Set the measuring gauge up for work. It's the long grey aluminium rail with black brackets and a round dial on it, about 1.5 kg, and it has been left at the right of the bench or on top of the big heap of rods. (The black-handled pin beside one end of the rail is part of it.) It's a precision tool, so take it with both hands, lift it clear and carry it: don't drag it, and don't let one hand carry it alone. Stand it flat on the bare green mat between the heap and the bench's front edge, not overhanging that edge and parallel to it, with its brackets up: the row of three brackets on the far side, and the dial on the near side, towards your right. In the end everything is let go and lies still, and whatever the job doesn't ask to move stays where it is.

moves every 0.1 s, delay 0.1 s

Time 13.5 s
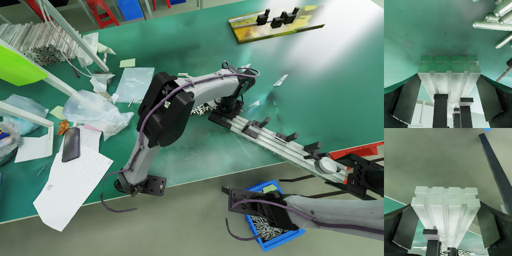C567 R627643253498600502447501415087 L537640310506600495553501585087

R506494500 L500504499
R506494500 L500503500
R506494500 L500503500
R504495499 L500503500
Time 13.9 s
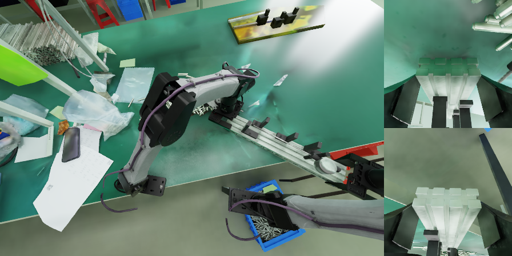C567 R629642253500600503447502415087 L537640310506600495553501585087

R501497498 L499503499
R499499498 L499502499
hold
hold
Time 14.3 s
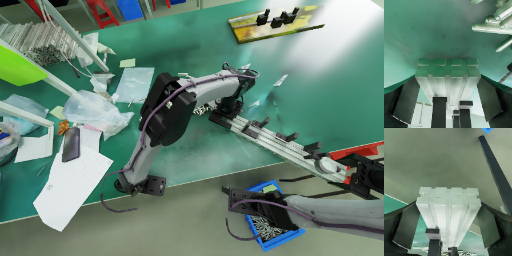C567 R629641253500600501448501415087 L537641310506600495553501585087

hold
hold
hold
hold
R500500501500500500460 L499501499500500500460
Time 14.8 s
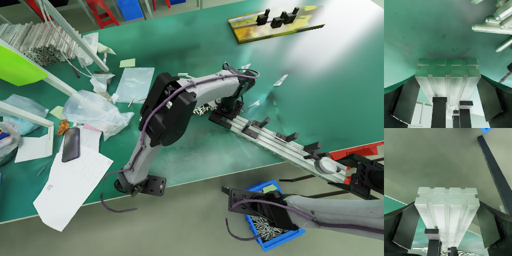C567 R629641252499600501448500415087 L537641310506600495553501585087

R500500501500500500460 L499501499500500500460
R500500500500500500460 L499501499500500500460
R500500500500500500460 L499501499500500500460
R500500500500500500460 L499501499500500500460
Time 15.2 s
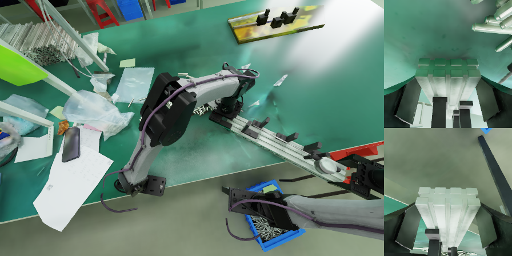C567 R629641253500600501447501415082 L537641310506600495553501585082

R502491502501500498490 L504487501501500497490
R505483503502500497490 L509472503503500493490
R505473504502500496490 L510461503503500493490
R506462504502500496490 L510450504503500492490
R504461503502500497490 L507451503503500494490
R502463502502501497490 L505453503502500496490
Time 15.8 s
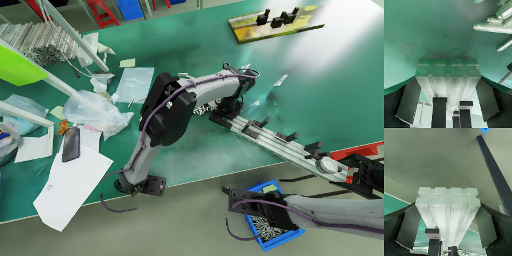C567 R629638252498600499448499415082 L537639310505600494553502585082

R501466502502501497490 L503458503502500497490
R499467501502501498490 L500462502502501498490
R500467501502501497490 L501467503502500498490
R501470502503500496490 L502469504502500497490
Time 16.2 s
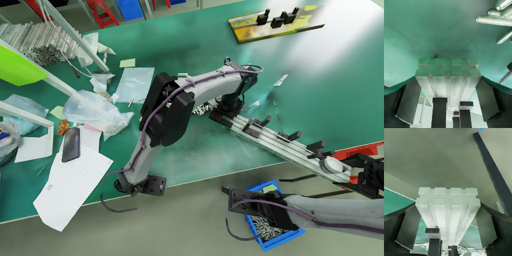C567 R628636252496600498448496415082 L536636309503600493553505585082

R502472503503500496490 L503470505503500497490
R503473504504501495490 L504472505503501496490
R504473504504501495490 L505473506503501496490
R504474504504501495490 L505473506503501495490
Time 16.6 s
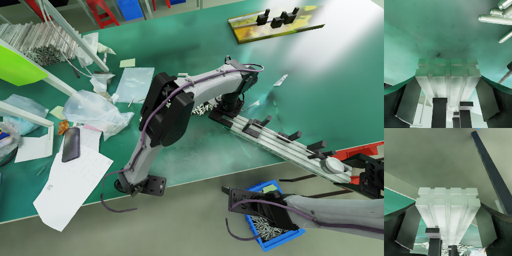C567 R628636251494600497448495415082 L535635309501600492552506585082

R505474504504501494490 L506475506503500495490
R506476504504501494490 L507481505503501495490
R505480503503500494490 L506484504503501495490
R503485502503500496490 L504487502502500496490
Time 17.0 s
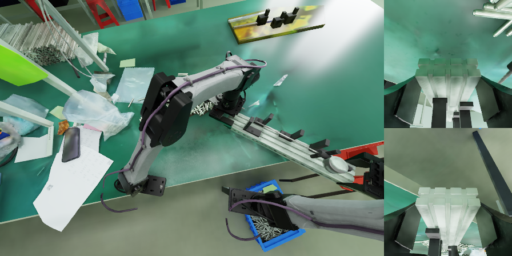C567 R629631252497600498447497415082 L536632310503600494553503585082

R502493502502500497490 L502490500
R502497502 L501491499
R501500503 L501492499
R501501502 L501493499
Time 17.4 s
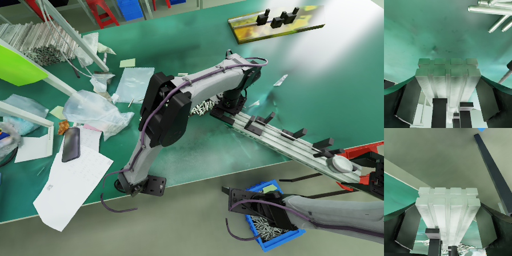C567 R629629252499600499447498415082 L537631310504600495553502584082

R501502502 L500494498
R501502501 L501496498
R501503501 L501498497
R502503500 L502499497
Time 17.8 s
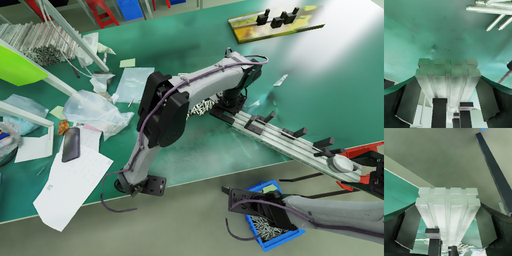C567 R629628253499600500447500415082 L536629311504600497553501585082

R502503500 L502500498
R502503500 L502500498
R502503500 L502500498
R502503500 L502500498
R502503499 L502500498
R502502500 L502501498
R502502500 L502500498
R501502500 L502500498
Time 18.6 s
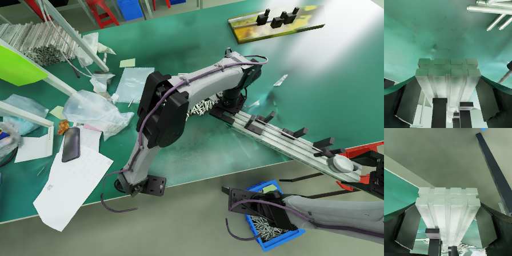C567 R629628253500600500447500415082 L537629310504600496553501585082

R500502500
R499502500
R499502500
R492499504500498501490 L490498497500498500490
R485497508500496501490 L479495495500496500490
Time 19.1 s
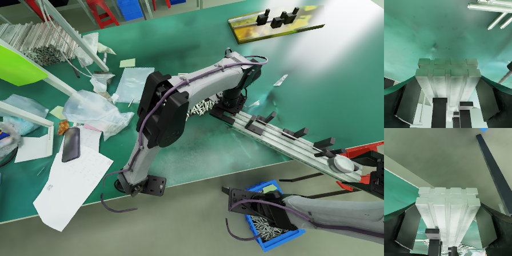C567 R629629253500600500448500415082 L537630310505600495553501585082

R477494514500493501490 L466492492500494500490
R472489520500492500490 L459489494501493500490
R478487519501494499490 L467490497502494499490
R478487518501494498490 L468493498502494499490
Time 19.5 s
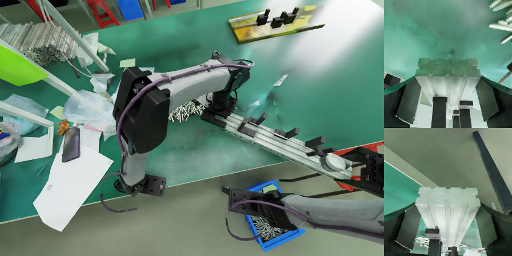C567 R621628257498600499456498410082 L524626306505600494544503590082

R476490518501494498490 L468496497502494499490
R472492519500493499490 L462499494501493500490
R469493522500492499490 L459499494501492500490
R470493522500492499490 L459499493501492500490
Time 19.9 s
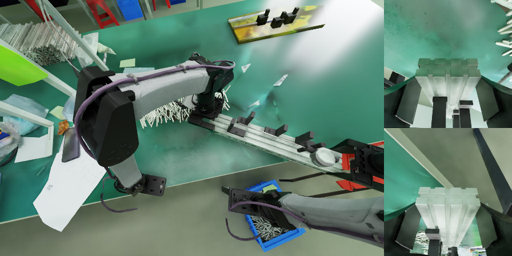C567 R613626263498600500464499407082 L512624303506600495536502593082

R469493521500492499490 L460500493501492500490
R480494514500495498490 L474502497501496501490
R479495514499495498490 L474503497501496501490
R476496516499494498490 L470504496501495501490
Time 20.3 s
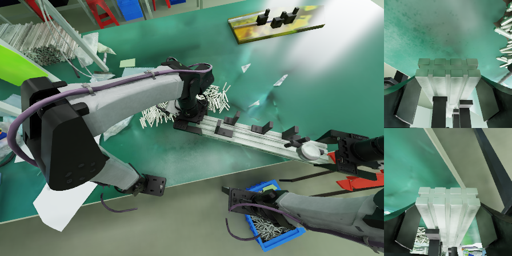C567 R605624269498600501472500404082 L501622300507600496528501596082

R468497520499492499490 L460505491501493501490
R476498514499495499490 L470504495501495502490
R477498513499495499490 L472504495501496502490
R474498514499495499490 L470506496500495502490
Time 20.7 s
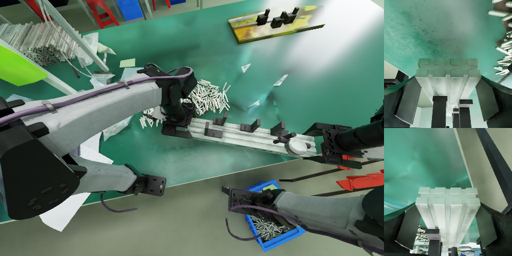C567 R596623276498600502481501402082 L490621296508600498519501598082

R467499518498493499490 L461508491500493502490
R474499514498495499490 L470507495500496502490
R474500512498495499490 L471507495500496503490
R471501513498495499490 L469508494499496503490
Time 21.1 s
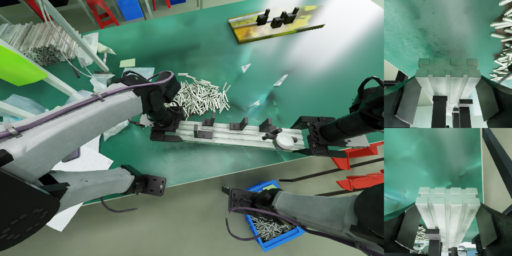C567 R587623282498600502490502401082 L479621293509600499510500600082

R464501516498493499490 L461509491499494503490
R473501512498495499490 L470508494499496503490
R473502510498496499490 L472508494499496503490
R472503512498495499490 L470510494499495503490
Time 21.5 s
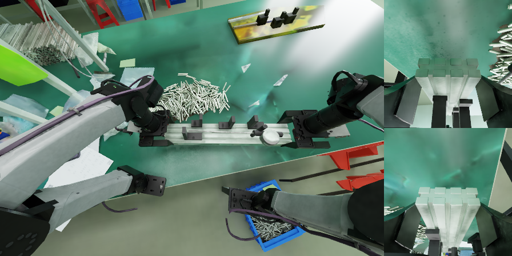C567 R578623288498600502499502400082 L469621289510600500501500600082

R464504516497493498490 L463512491498494503490
R473503511497496499490 L472510494498496503490
R474506511496496499490 L473511493497496503490
R472508512496495499490 L471513493497495503490
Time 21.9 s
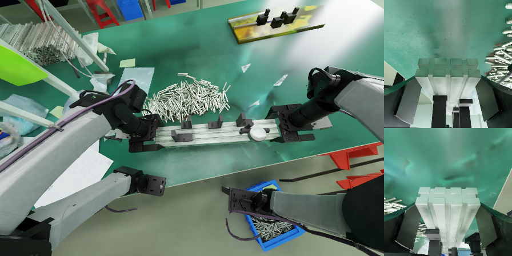C567 R568623293499600503506503400082 L460622286510599502494498600082

R465510517496493499490 L465515490496494503490
R463515520496492499490 L464517490496493504490
R464517520496492499490 L466520490496493503490
R472515516496494499490 L473519493496495503490
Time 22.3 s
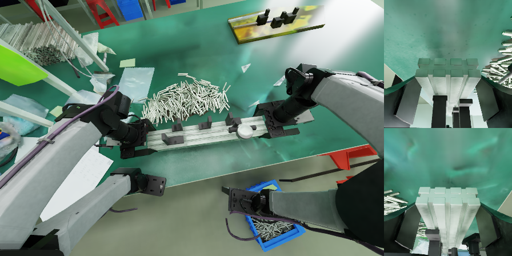C567 R557626298500600503515503401082 L450625282510599503485499599082

R477520514496495499490 L477525495497496503490
R482523512497497499490 L482529499497497502490
R486522510497498499490 L485527501497499502490
R490523506497499499490 L488526503497500503490
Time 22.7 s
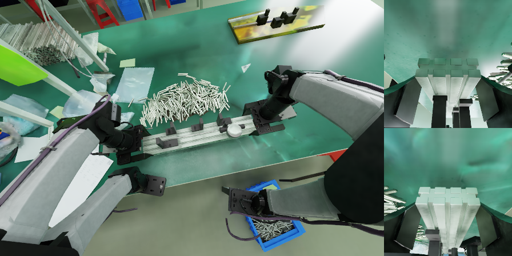C567 R551632302500600502521502402082 L445630280510599503479500598082

R495523502497500499490 L492525504497501503490
R497524499496501500490 L493526503496502503490
R497525495495501500490 L493526500495502503490
R497524494494501500490 L493524499495502503490
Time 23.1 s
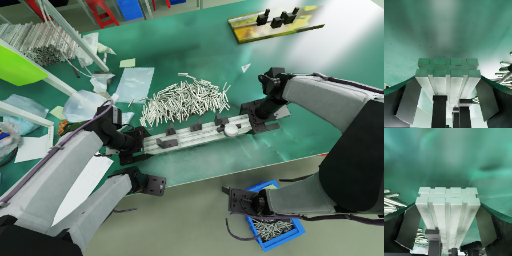C567 R550635304500600504522504402082 L444635281510599505478498598082

R497522494495501500490 L493522499495502503490
R497519494495501500490 L493518499495502503490
R497519493495501500490 L493518498495502503490
R497520493495501500490 L494519498495502503490
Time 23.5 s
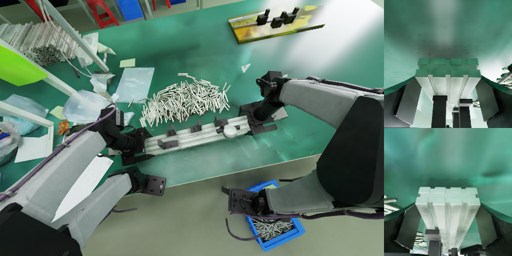C567 R550638305500600505522504402082 L444638281510599505478497598082

R497521493494501500490 L494520497494502503490
R497519492494501500490 L494518497494502503490
R497516492494501500490 L494515497494502503490
R497513492494501500490 L494513497494502503490
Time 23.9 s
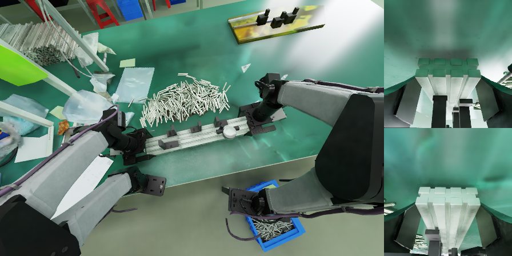C567 R550640305500600505522504402082 L444640281511599505478497598082

R497513492494501500490 L494512496494502503490
R497513492494501500490 L494512496494502503490
R497512491494501500490 L494511495494502503490
R497511492494501500490 L494511495494502503490
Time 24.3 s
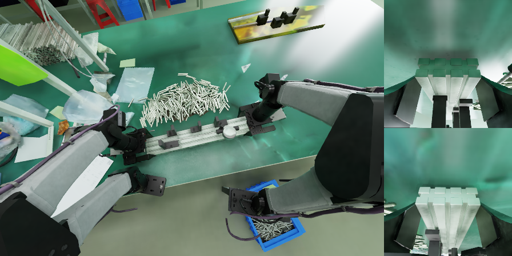C567 R550641305500600505522504402082 L444640282511599505478497598082

R497511492494501500490 L494510495495502503490
R498511492495501500490 L495509495495502503490
R498510492496501500490 L495509494496502504490
R498510492496501500490 L495509494496501504490
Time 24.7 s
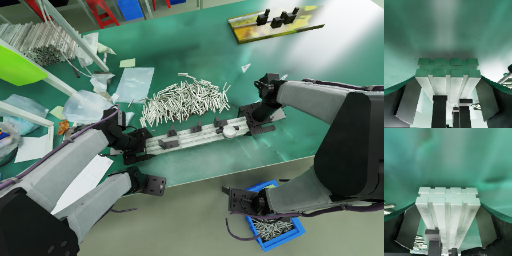C567 R550641305500600504521503402082 L444640282511599504478498598082

R498510492496501500490 L494509494496501504490
R498510492496501500490 L494509494495501504490
R498510492496501500490 L494510494495501504490
R498510492496501500490 L494509494496501504490
R498510492496501500490 L494509494496501504490
R498510492496501500490 L494509494496501504490
R498510492496501500490 L494510494495501504490
R498505494496501500514 L496505495495501504514
R499500496496501500506 L497500497496501504506
R499499496496501500506 L497498497496501504506
R500496496496501500500 L496497497496500504500
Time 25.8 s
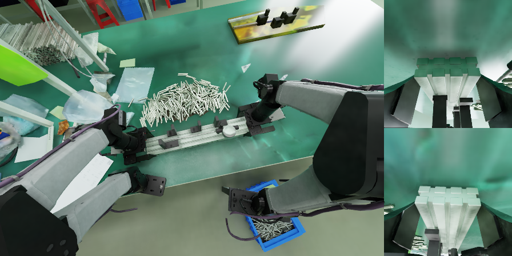C567 R549642305500600503522503402087 L444640282511599505480498598087

R503488497496501500500 L493491495495499504500
R505481497497501500500 L491485494495499504500
R509467497497501500500 L487471493495499504500
R513455497497501499500 L484460492496499504500
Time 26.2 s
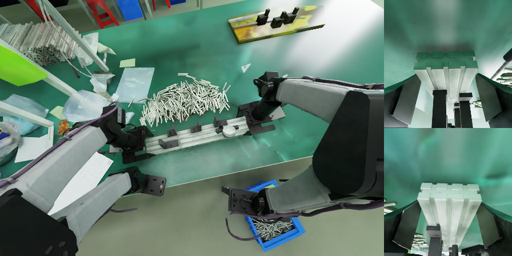C567 R549639305500600501521501402087 L444636283511599504482498598087

R518442498 L479452490496498504500
R523435499 L479451480492499503500
R520449494 L487471473488500501500
R513467486497499500500 L495489472486501500500
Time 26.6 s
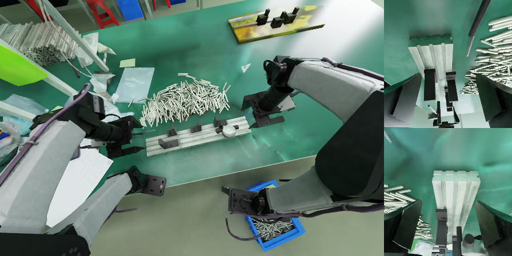C567 R554624310500600504520504402087 L437619287508599512478490597087

R506483481495498500500 L501502473486501500500
R505488484496499500500 L500504478488500500500
R506488489 L499504483490499501500
R507488492 L498504485491499501500
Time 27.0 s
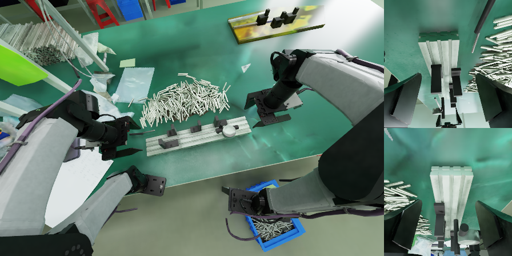C567 R554623307500600499521499402087 L438618284510599507481495598087

R506489494 L497504487492499502500
R504490497 L497503491494499502500
R502493500 L496503494496499502500
R501497501 L496502497498499502500
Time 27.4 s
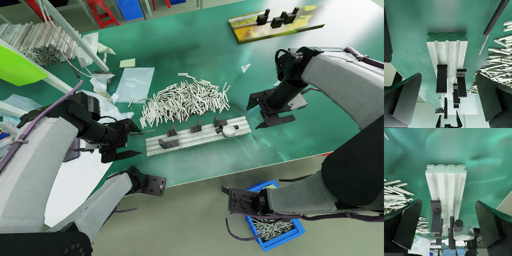C567 R555620305500600499521499402087 L438619281510599502481500598087

L497501499
hold
hold
hold
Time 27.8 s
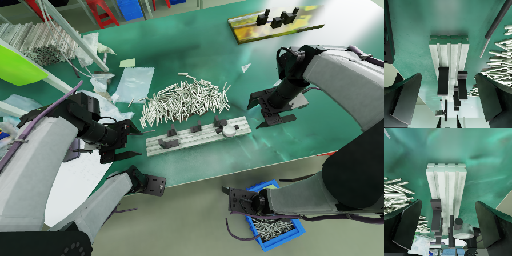C567 R555620305500600499521500402087 L437619280509600501480501598087

hold
hold
hold
hold
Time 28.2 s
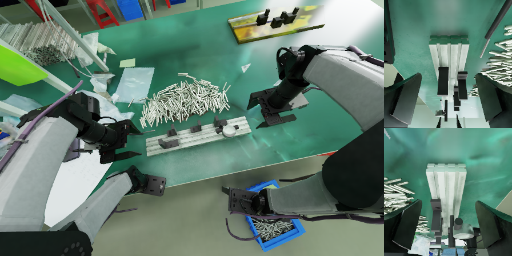C567 R555620305500600499521500402087 L437619280509600501480501598087

hold
hold
hold
hold
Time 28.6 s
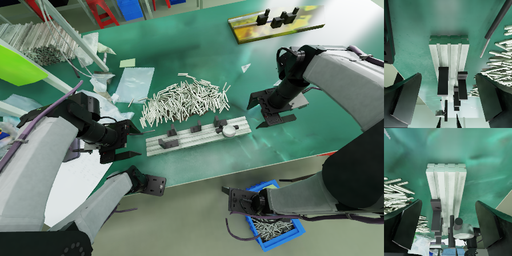C567 R555620305500600499521500402087 L437619280509600501480501598087

hold
hold
hold
hold
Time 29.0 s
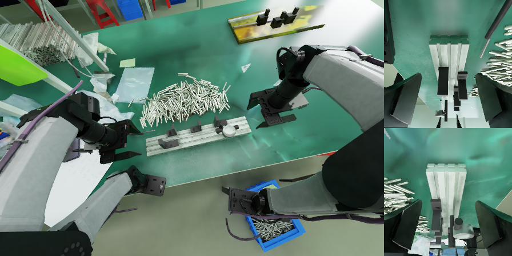C567 R555620305500600499521500402087 L437619280509600501480501598087

done
